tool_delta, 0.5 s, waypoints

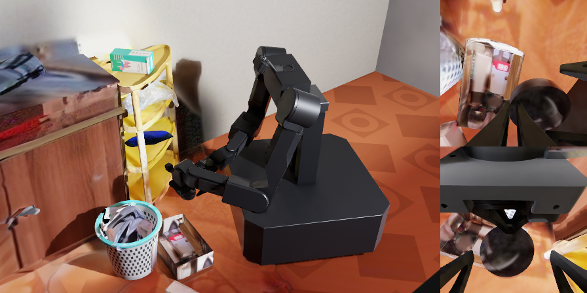R -122 1264 1547, -70 49 -52, -68 -25 69, 90. L -157 1272 1510, -11 96 24, 73 -9 68, 8. Base. Camera 1538, 0 56 83, 100 0 0

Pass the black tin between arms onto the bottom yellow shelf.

R499500521500500500502 L500500500500500500492 B500500500
